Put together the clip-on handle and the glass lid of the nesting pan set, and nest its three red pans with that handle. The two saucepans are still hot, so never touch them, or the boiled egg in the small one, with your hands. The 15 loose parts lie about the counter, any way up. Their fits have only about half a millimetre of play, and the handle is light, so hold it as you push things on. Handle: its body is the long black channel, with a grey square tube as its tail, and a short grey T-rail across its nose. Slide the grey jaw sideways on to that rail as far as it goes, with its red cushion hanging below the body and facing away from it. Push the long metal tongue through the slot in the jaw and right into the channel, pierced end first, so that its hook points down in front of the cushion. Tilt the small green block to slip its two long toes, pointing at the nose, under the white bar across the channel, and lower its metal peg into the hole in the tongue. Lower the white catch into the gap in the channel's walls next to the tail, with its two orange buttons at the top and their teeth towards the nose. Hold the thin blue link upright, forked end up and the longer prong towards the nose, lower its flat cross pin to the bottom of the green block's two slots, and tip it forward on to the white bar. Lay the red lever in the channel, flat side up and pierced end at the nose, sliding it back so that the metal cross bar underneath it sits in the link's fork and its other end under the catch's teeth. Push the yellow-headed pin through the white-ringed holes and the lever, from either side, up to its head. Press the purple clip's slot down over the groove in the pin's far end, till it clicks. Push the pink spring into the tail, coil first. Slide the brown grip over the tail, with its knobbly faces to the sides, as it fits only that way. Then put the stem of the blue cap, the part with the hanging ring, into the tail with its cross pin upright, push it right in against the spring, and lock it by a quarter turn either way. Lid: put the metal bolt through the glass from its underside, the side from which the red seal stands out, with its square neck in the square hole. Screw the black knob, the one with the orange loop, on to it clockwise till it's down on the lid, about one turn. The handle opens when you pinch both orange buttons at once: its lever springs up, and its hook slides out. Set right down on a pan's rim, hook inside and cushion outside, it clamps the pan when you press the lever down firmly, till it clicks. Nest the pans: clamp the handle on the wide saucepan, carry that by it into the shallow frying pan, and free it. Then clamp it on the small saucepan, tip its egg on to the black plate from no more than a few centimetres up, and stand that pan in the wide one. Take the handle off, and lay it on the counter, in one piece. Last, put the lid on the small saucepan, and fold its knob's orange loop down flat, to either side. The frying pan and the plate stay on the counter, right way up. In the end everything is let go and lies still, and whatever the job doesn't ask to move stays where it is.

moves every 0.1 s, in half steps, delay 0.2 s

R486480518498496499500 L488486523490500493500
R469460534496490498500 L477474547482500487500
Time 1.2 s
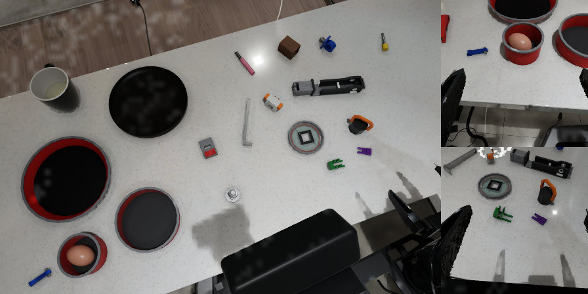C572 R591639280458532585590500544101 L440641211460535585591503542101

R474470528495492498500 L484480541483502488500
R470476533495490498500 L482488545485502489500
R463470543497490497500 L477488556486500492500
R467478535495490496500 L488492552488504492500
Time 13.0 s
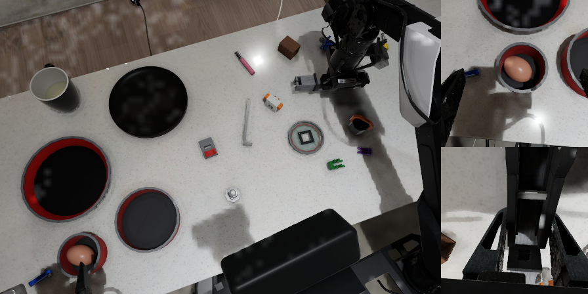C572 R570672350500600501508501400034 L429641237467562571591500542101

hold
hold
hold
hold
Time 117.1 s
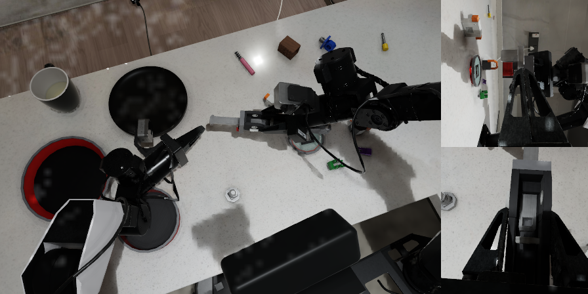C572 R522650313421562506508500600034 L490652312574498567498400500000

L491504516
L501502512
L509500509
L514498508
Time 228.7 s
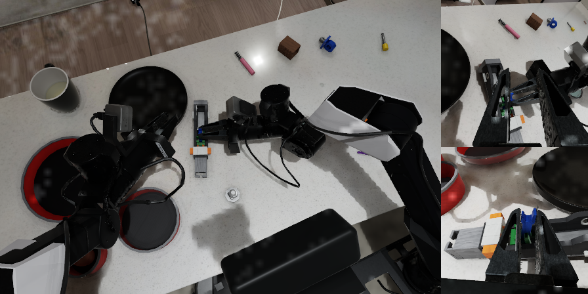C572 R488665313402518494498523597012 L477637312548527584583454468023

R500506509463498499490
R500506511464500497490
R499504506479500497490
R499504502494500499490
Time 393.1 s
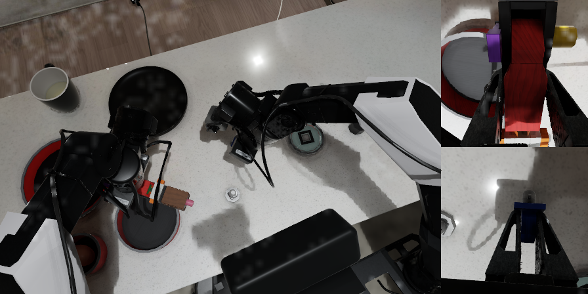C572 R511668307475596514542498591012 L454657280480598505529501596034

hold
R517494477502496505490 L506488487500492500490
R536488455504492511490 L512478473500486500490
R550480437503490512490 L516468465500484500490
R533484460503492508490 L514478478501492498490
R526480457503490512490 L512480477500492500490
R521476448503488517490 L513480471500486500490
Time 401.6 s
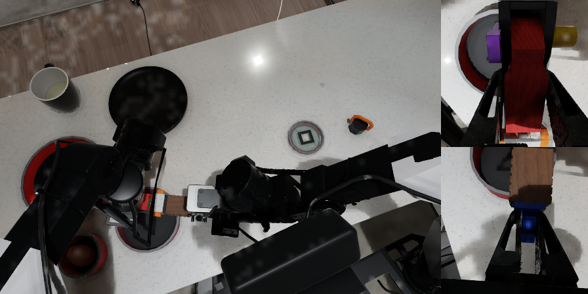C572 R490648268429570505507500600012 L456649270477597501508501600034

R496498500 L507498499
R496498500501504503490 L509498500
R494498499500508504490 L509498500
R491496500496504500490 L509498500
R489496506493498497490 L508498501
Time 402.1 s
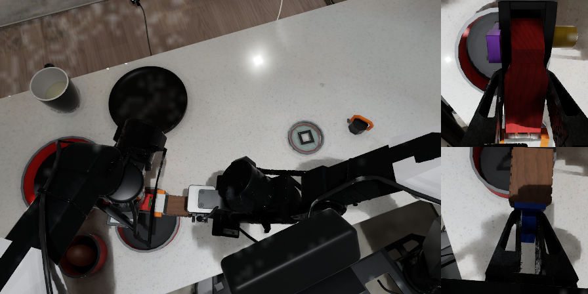C572 R490649267429570507510500600012 L456650270477597501508501600034

R488496508498492499490 L508498501
R488498508505490504490 L507498503
R487496505508492510490 L507500503
R486494502508498517490 L509498504
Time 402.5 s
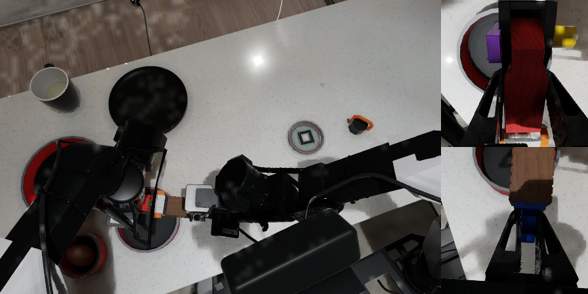C572 R490649267431572503505501600012 L456649270477597500508502600034

R487494501502506514490 L510498502
R488496503495512511490 L512498503
R486492502496506505490 L512498503
R483492503499500497490 L513498501
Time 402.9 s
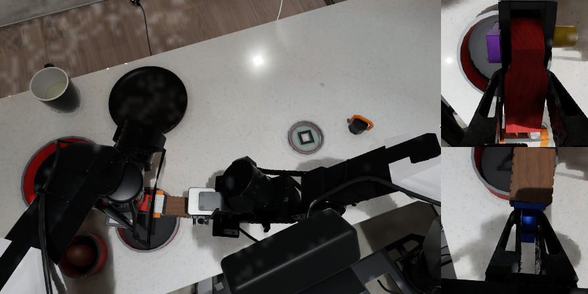C572 R489649267427568506507500600012 L456650270476597500508501600034

R483490503 L513498501
R483490503 L513498501501502494490
R484490502501500507490 L513498501501502494490
R486490502501500507490 L514498502501502494490
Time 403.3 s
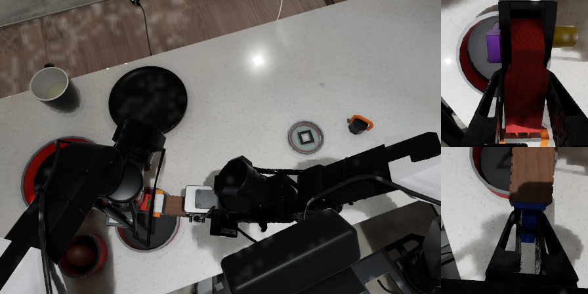C572 R489649268430571505507500600012 L456650270476597500507501600034

R486490502501500507490 L515498500501502494490
R486490502499500506490 L515498500501502494490
R486490502499500506490 L515500500501502494490
R486492502501500507490 L515498500501502494490
R486490502500506511490 L514498502501502494490
R484488502501512513490 L514498502501502494490
R483488503497506507490 L515498500501502494490
R482486505493498501490 L517498501501502494490
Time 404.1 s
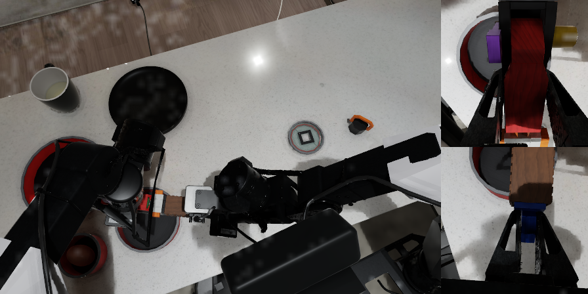C572 R489649267429570507510500600012 L455650270476597500507502600034

R483488508498494504490 L516498503501502494490
R482490510505490509490 L515498505502502495490
R481488507509494515490 L516500503502502495490
R481488503509498519490 L519500502501502494490
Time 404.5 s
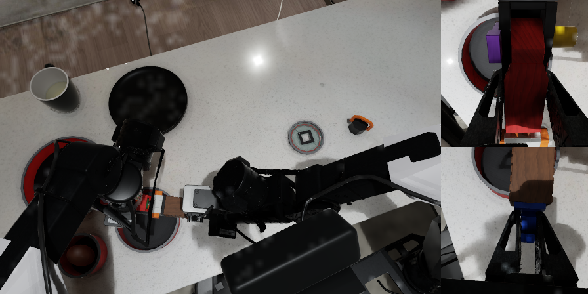C572 R488649267430571503505501600012 L455649270476597500508502600034

R482488501503506519490 L519498502501502492490
R482488501495510515490 L519498502501504492490
R481486503495506506490 L519498502501502492490
R479482504499500502490 L519498502501502492490
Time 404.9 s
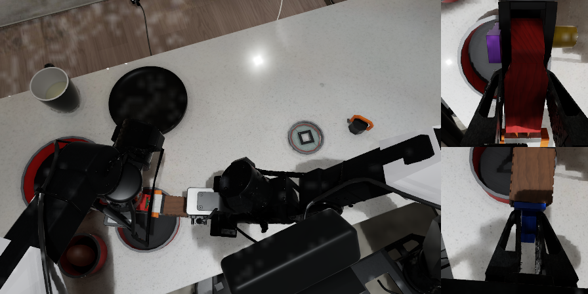C572 R488650268426567506507499600012 L455650270475597500507502600034

R479482504 L520498500501502492490
R479482504501500507490 L522498501501502492490
R480484504500502509490 L522498501501502492490
R480484504500502509490 L522498501501504492490
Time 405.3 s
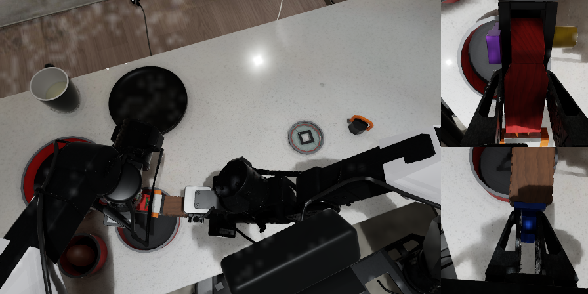C572 R488650268428570505507500600012 L455649270475597500507502600034

R480484504500502509490 L521498503501504492490
R480484504500502509490 L522498501501504492490
R480484504500502509490 L522498501501502492490
R480482504500502509490 L522498501501502492490
R481480503501508513490 L521498503501504492490
R482478501500514520490 L521498503501504492490
R480478504498508514490 L522498501501502492490
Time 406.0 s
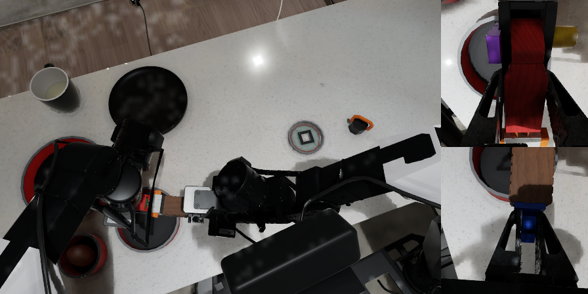C572 R488650267428570506508500600012 L454650270475597500507502600034

R481478509493500506490 L522498501501502492490
R482478510498492505490 L522498501501502492490
R482480510506490511490 L521498503501502492490
R483480508509494519490 L521500503501502492490
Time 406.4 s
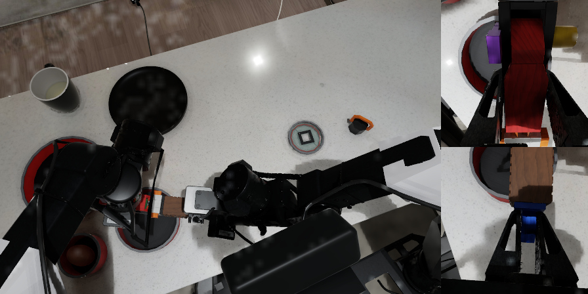C572 R488650267428570505509502600012 L455649270475597500508502600034

R483480503507500523490 L521500503501504492490
R483480503502506521490 L521500503501502492490
R484482502495510515490 L521500503501502492490
R483480503497506507490 L521500503501502494490
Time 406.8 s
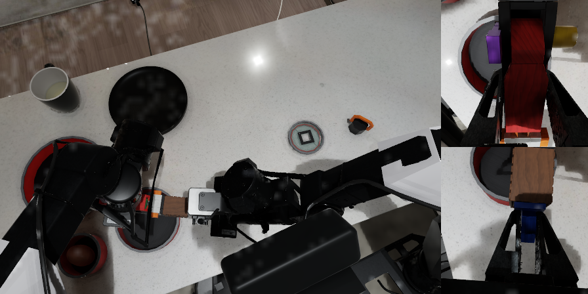C572 R488650268424565506507498600012 L455649270475597500507502600034

R481478503499500502490 L522500501501502494490
R480478504 L521500503501504492490
R480480504500502509490 L521500503501504492490
R480480504501502512490 L521500503501502492490
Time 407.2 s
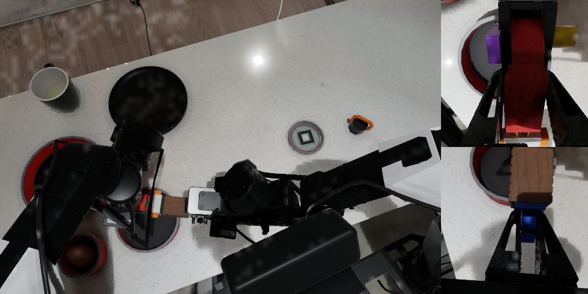C572 R488650267426567506508500600012 L455649270475597500508502600034

R480480504501502512490 L521500503501502492490
R480480504500502511490 L521500503501502494490
R480478504500502511490 L521500503501502494490
R480480504500502509490 L521500503501502492490
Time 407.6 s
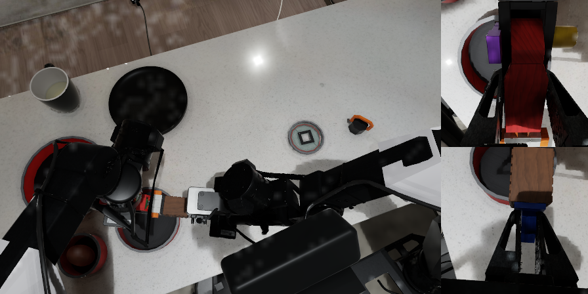C572 R488650267426567506508500600012 L455649270475597500508502600034

R480480504500502509490 L521500503501502492490
R481478507483502512490 L521500503501502492490
R482478510467502514490 L521500503501502492490
R481478513460500515490 L520500505501502492490
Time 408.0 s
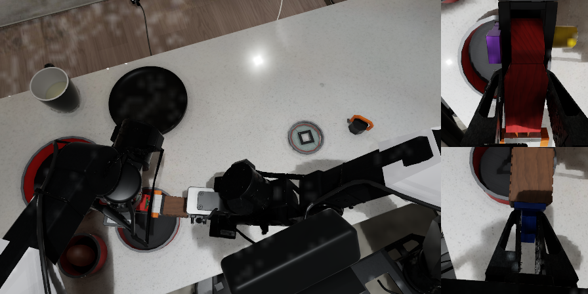C572 R488650267426567504509504600012 L455649270475597500508502600034

R481480513461500513490 L522500505501502492490
R500500500500500500490 L521500507503502493490
R500500500500500500490 L520498509505502494490
R499496493494498504490 L520498505503502493490
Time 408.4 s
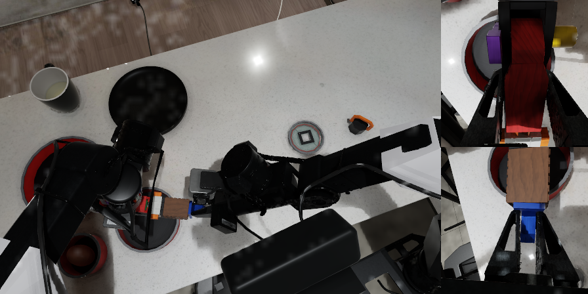C572 R488650267425566491508522597013 L455650270476597499507502600034

R496496498491500505490 L515496505502502495490
R495494502 L514496508504502495490
R488488501511502505490 L514496508504502495490
R483482503524502506490 L514496508505502494490
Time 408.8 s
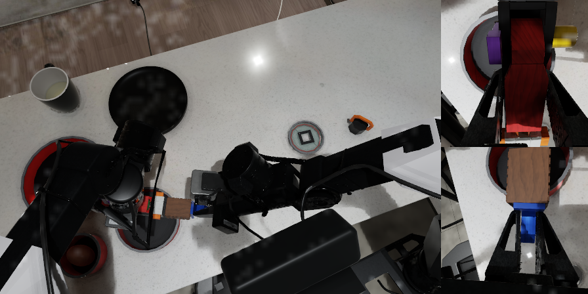C572 R489650267425566490507523597012 L456650269476597498508504600034

R479476504531502509490 L515496507504502495490
R474472504532504512490 L513496506502500495490
R474474504520504513490 L514498504502502495490
R476476500507502514490 L514500502501502494490
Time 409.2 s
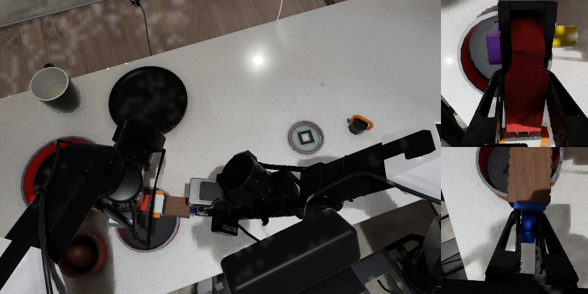C572 R488650268426568503509505600012 L455649270476597500508502600034

R479478504501500512490 L517500501501502494490
R479476502501500512490 L517500501501502494490
R481476503501500512490 L517502501501502494490
R481476503501500512490 L517502501501502494490
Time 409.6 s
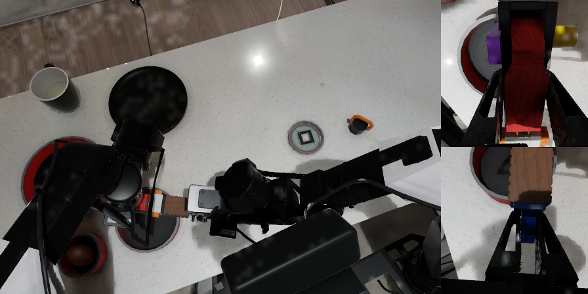C572 R488650267426567506509502600012 L455649270476597500508502600034

R479476502500500511490 L519500502501502494490
R479476502500500511490 L519500502501502494490
R481476503501500512490 L517502501501502494490
R479476504500506515490 L517502501501502494490
R479474504499510517490 L519500502501502494490
R478474505497504512490 L519500502501502494490
R476472509495498506490 L517502501501502494490
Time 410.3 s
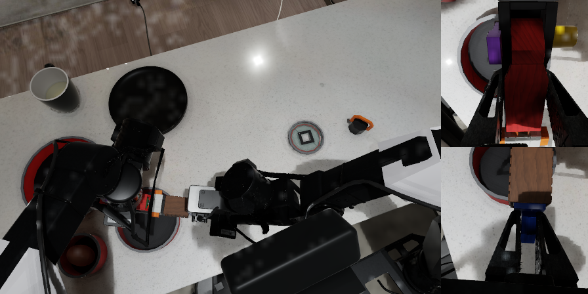C572 R488650267425566507511502599012 L455649270476597500508502600034

R475472511499492508490 L519502502501502494490
R475474511505490513490 L518502504501502492490
R476476509509496519490 L518502504501502492490
R473474506509500524490 L521502503501502492490
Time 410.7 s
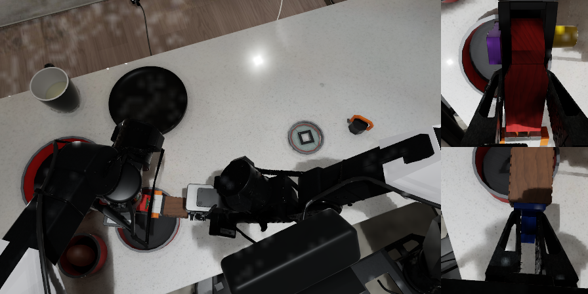C572 R488650267427568503506503600012 L455649270475597500508502600034

R477476503503506523490 L523502504501502492490
R477476503495510520490 L523502504501502492490
R475472502497506512490 L523502502501504494490
R474470504499500506490 L523502502499504493490
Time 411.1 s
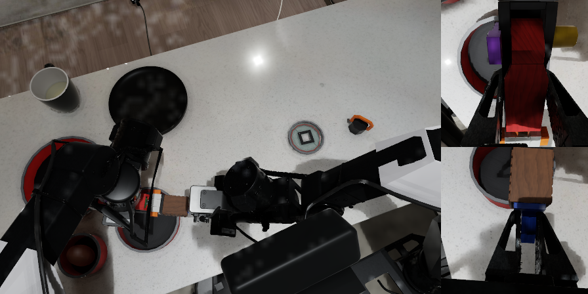C572 R487650268423563506508501600012 L454649270475597501507501600034

R473470506501500507490 L523502502500504491490
R475470506500502511490 L523502502501502492490
R475472506501502513490 L525502503501502492490
R475472506501502513490 L524502504501502492490
